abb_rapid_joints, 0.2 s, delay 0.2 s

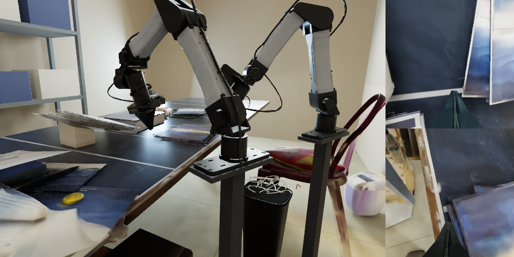R joints 51 101 47 1 -25 -50, 192 125 43, 0 69 -73, 94 24 23, 0. L joints 10 122 91 -62 15 72, 387 253 40, -2 -27 -96, -87 -46 15, 0. Camera -390 647 230, 78 -59 -23, -60 -80 0
T_ROB_R: MoveAbsJ [51.4,101.0,46.9,0.5,-25.4,-49.6], vmax, fine, tool0;
T_ROB_R: g_MoveTo 0.0;
T_ROB_L: MoveAbsJ [9.8,122.0,90.5,-62.2,15.1,71.5], vmax, fine, tool0;
T_ROB_L: g_MoveTo 0.0;

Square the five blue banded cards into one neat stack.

T_ROB_R: MoveAbsJ [51.4,100.6,46.8,1.7,-25.9,-49.5], vmax, fine, tool0;
T_ROB_L: MoveAbsJ [9.7,122.2,90.8,-62.5,15.5,71.9], vmax, fine, tool0;
